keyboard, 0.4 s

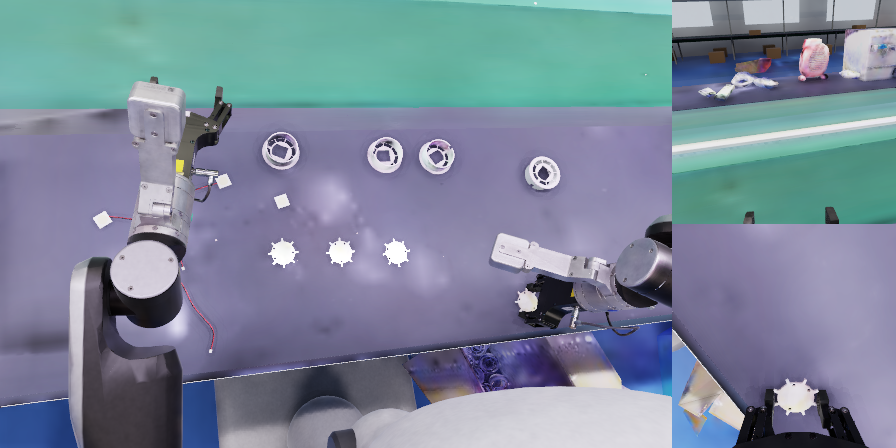R 457 694 72, 0 100 0, 38 0 93, 40. L -74 560 301, 4 27 96, 100 2 -5, 69. Camera 707, 19 95 25, 98 -20 0

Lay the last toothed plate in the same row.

R> a5 r27 w28 x2
